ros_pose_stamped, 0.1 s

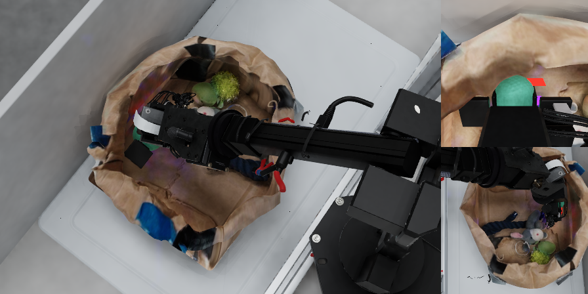R 327 42 44, 40 6 -91, 3 -100 -6, 34. Camera 107 182 779, 17 -24 -96, -81 -59 0
pose: {position: {x: 0.3269, y: 0.0419, z: 0.0444}, orientation: {x: -0.978, y: -0.008, z: -0.207, w: 0.031}}
gripper: {position: 0.0335}

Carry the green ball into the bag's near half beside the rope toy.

pose: {position: {x: 0.2990, y: 0.0443, z: 0.0663}, orientation: {x: -0.985, y: 0.051, z: -0.162, w: 0.025}}
gripper: {position: 0.0279}
